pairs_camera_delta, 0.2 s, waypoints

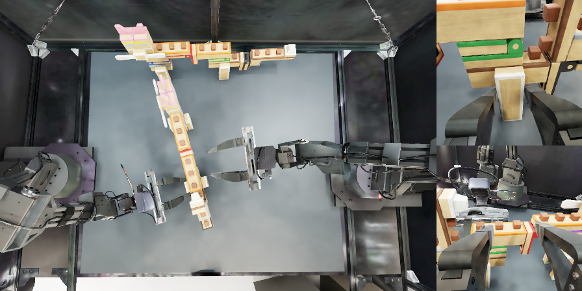R -14 43 642, -99 13 6, -13 -99 -2, 48. L -94 122 775, 94 -25 22, 27 96 -10, 31. Camera 850, 2 -11 -99

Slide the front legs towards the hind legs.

R: position x=-2 y=-8 z=+15 rotation rx=-0.3 ry=+0.8 rz=-0.4 grip=+1 | L: position x=+0 y=+0 z=+0 rotation rx=-0.1 ry=+0.0 rz=+0.0 grip=-31
